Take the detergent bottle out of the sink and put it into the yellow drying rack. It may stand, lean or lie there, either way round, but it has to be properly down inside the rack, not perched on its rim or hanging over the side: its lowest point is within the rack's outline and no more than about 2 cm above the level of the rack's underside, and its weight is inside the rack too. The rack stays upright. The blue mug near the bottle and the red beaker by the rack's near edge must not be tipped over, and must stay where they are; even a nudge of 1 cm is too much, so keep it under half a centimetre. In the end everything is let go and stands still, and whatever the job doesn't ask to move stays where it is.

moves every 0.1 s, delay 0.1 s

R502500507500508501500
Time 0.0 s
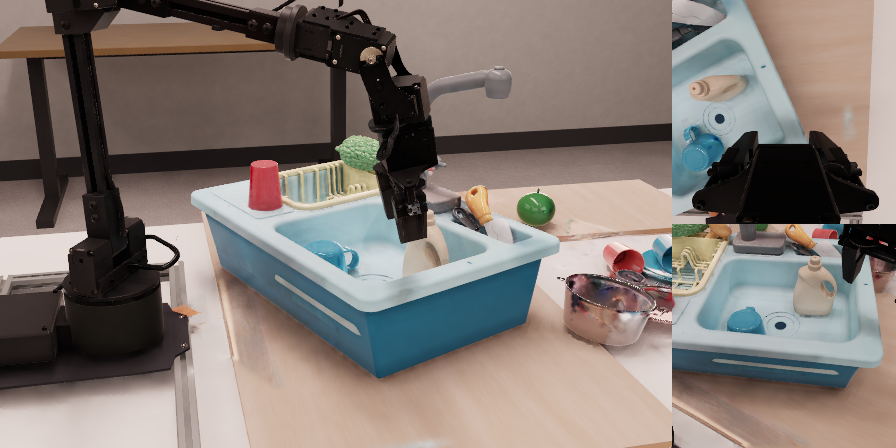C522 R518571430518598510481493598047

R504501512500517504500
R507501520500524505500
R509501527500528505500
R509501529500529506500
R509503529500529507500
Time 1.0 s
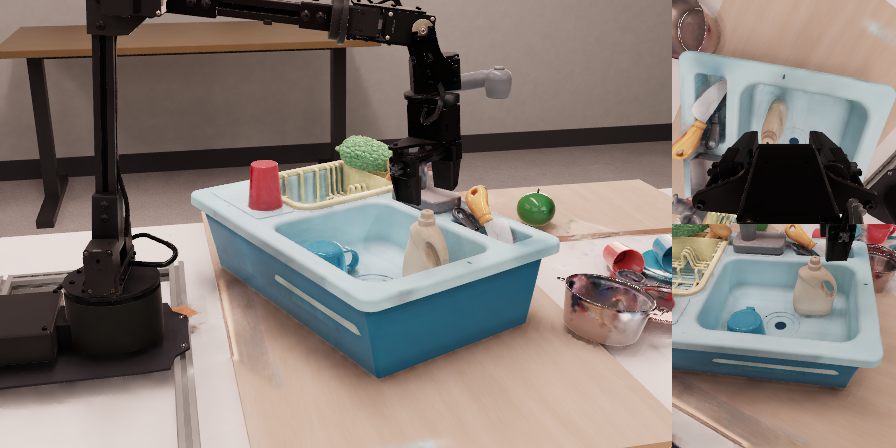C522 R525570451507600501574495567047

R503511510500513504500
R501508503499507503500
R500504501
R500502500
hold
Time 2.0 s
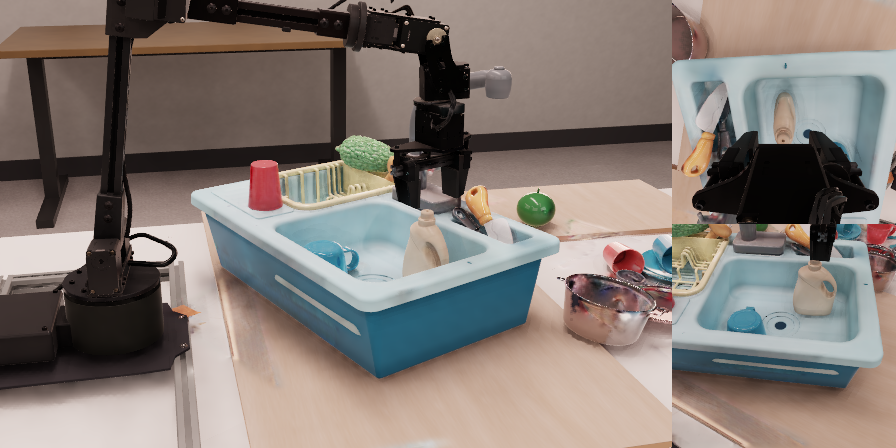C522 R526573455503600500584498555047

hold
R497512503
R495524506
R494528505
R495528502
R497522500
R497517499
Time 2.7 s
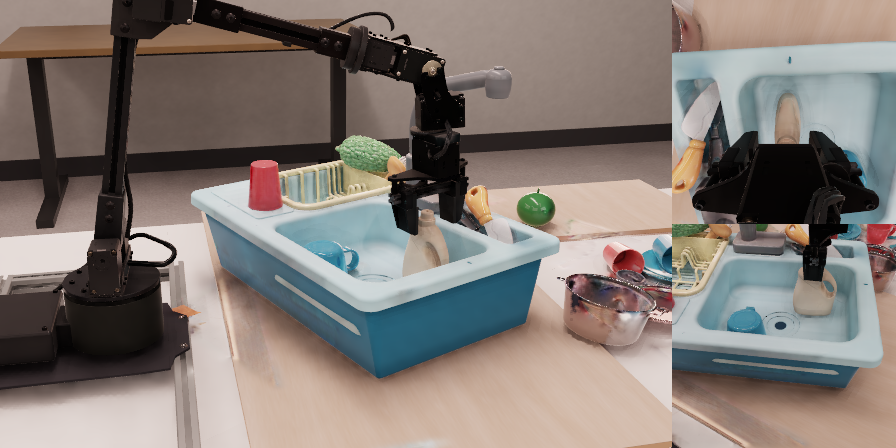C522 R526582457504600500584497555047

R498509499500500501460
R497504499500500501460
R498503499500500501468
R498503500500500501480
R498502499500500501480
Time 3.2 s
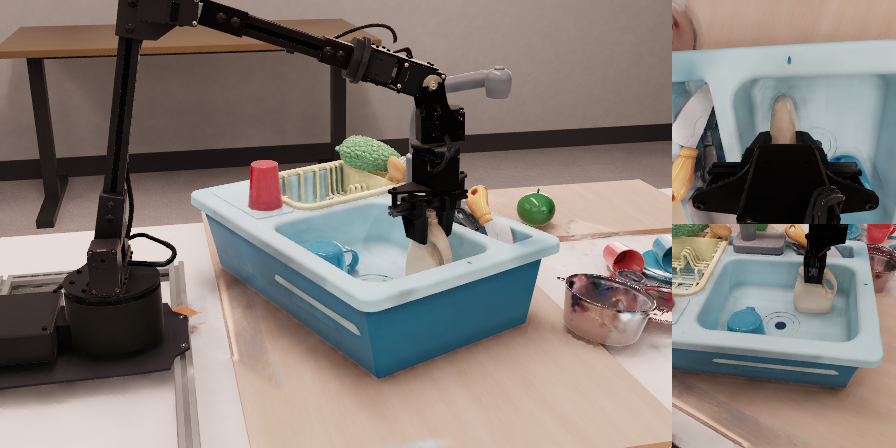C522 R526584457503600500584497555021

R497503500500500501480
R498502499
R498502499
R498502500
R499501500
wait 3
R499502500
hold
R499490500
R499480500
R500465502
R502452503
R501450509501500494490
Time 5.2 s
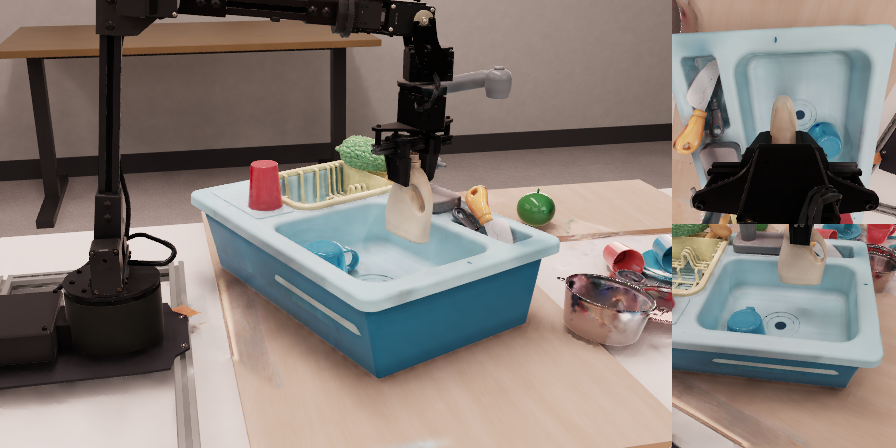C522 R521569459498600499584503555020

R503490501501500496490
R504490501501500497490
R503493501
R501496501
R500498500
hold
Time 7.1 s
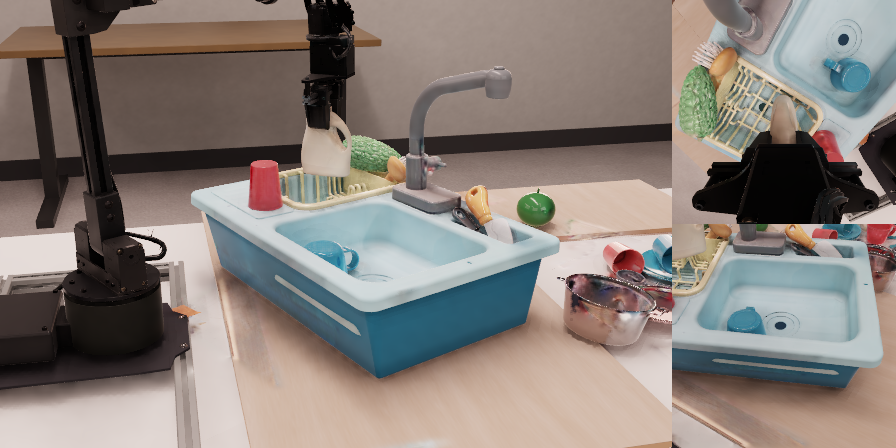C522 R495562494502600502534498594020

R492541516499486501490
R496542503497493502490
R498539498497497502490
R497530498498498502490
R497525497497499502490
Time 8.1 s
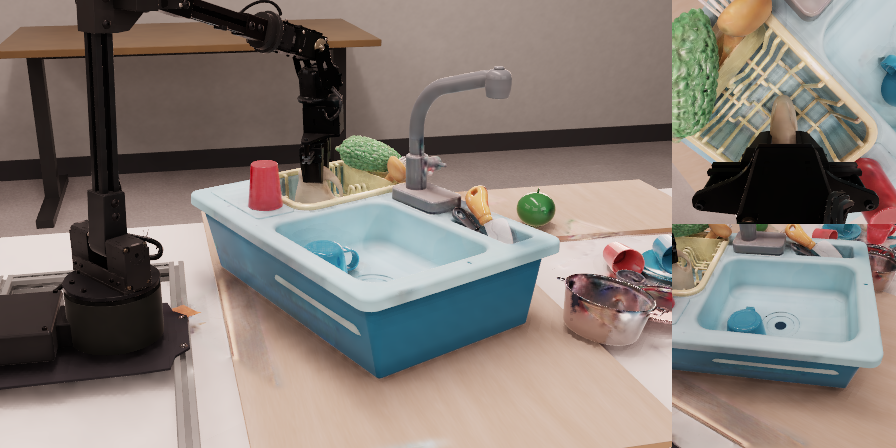C522 R494581501503600503519496598020

R498506498
R498506498
R498506498
R499505499
R499503500
R499503500
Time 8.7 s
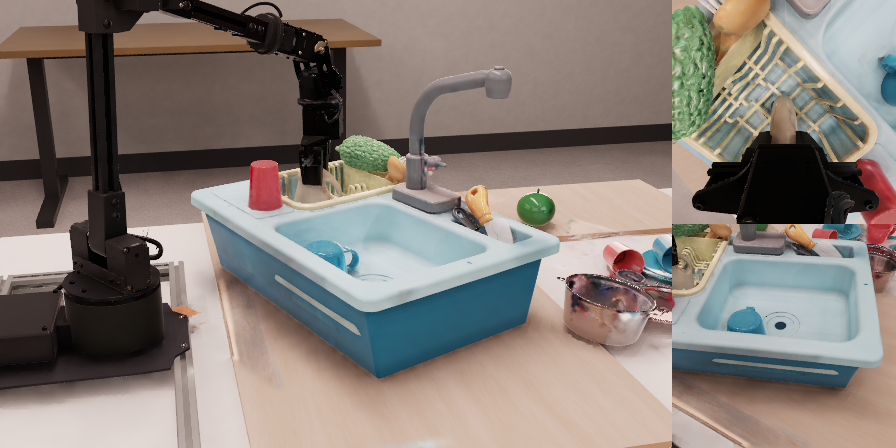C522 R493582501502600503518497598020

R499503499
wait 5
R500501500499500500514
R500501500499500500513
R500501500499500500510
R501496500
R501497501
R501497501
R501488500501500499515
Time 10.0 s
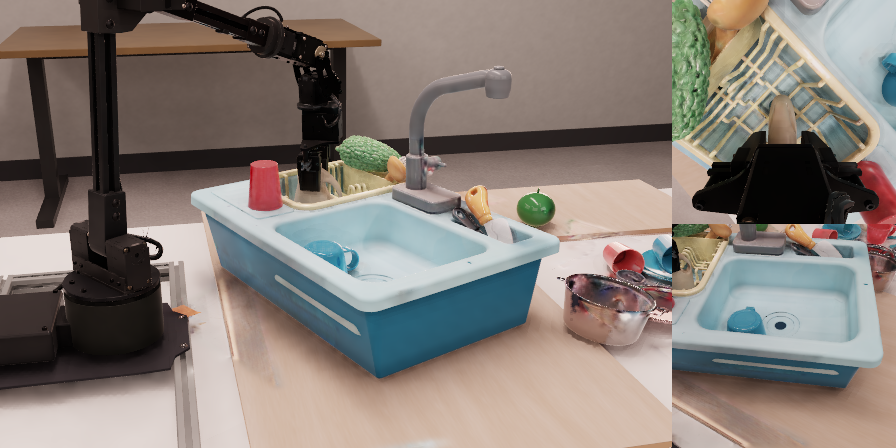C522 R493584501501600501518498598032

R501480500501500499515
R500468500500500500508
R502457503
R503457504503500497500
R503463502503500497500
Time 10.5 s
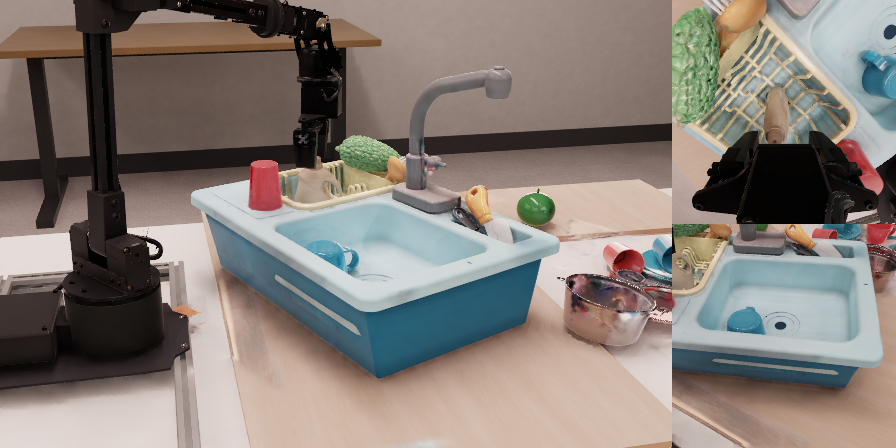C522 R492574500499600498518502598047

R501477501503500498500
R501489502503499498500
R501494501
R501494501
R501494501
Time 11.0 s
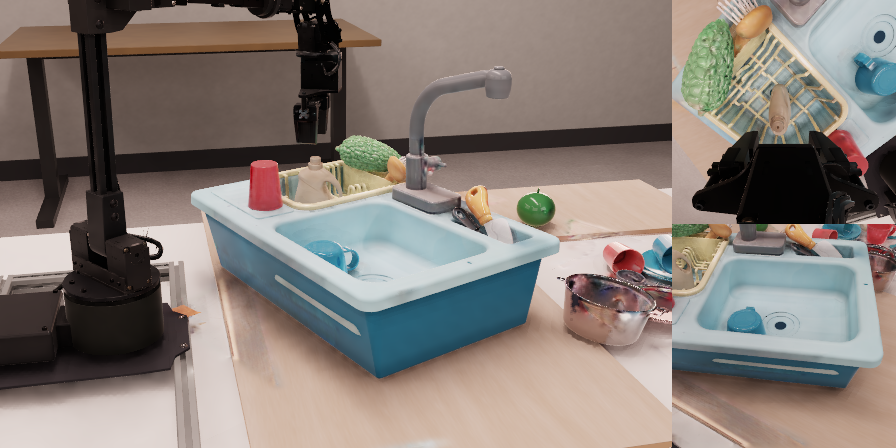C522 R493567501500600499517501598047

R501494501
R500495500
R500497500
hold
hold
hold
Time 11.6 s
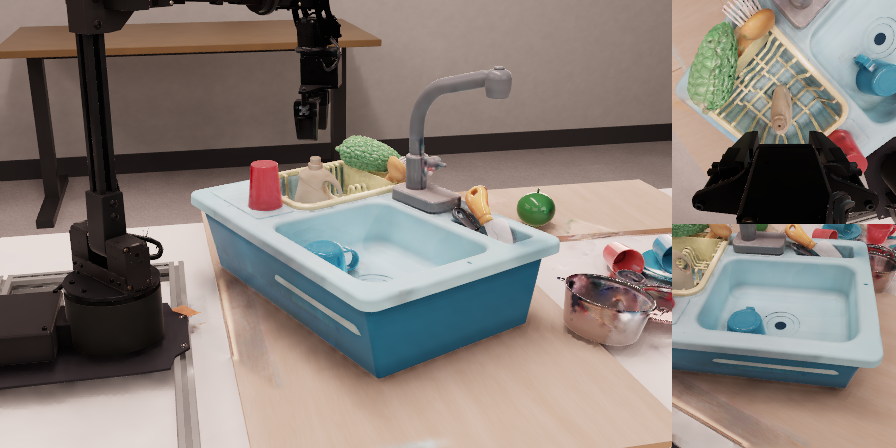C522 R493566501501600501517499599047

hold
hold
hold
hold
hold
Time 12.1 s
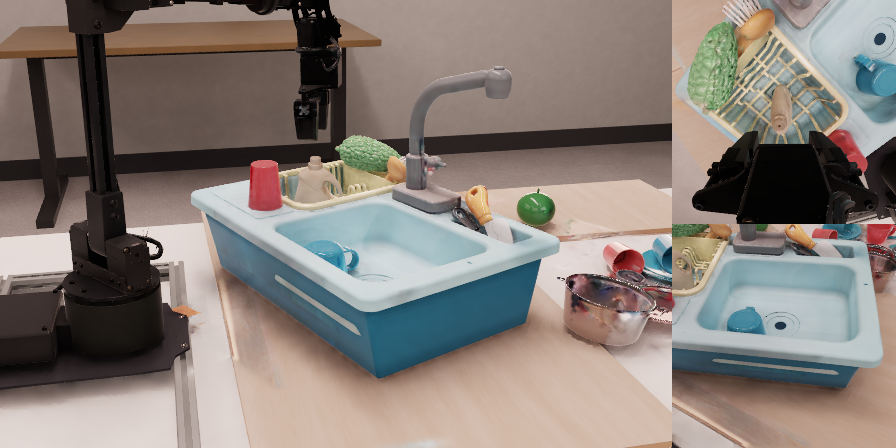C522 R493566501501600501517499599047

hold
hold
hold
hold
hold
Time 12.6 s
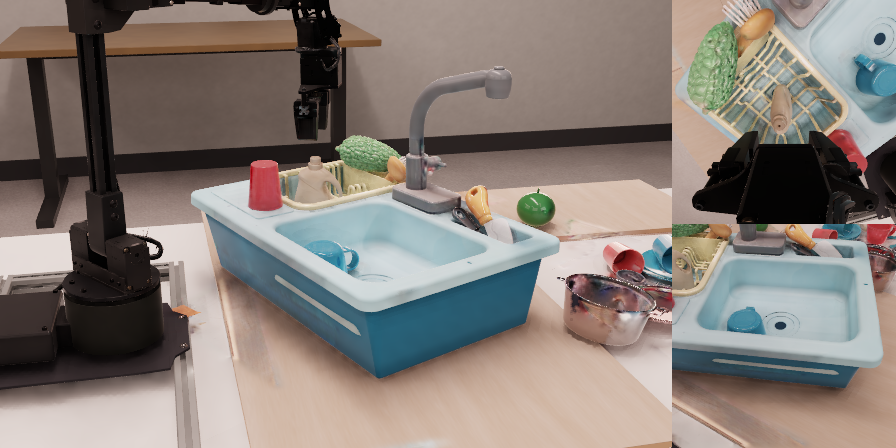C522 R493566501501600500517499599047

done
